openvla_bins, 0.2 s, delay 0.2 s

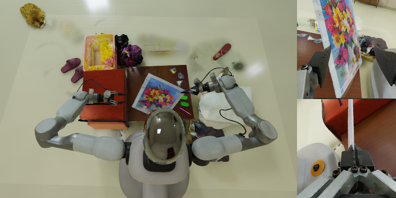R 240 -48 1134, -88 19 43, 22 -65 73, 2. L -170 -5 1147, 98 1 21, 9 88 -47, 60. Camera 1401, 0 -31 -95

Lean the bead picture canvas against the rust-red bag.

111 123 120 142 135 105 0 128 128 128 128 128 128 165
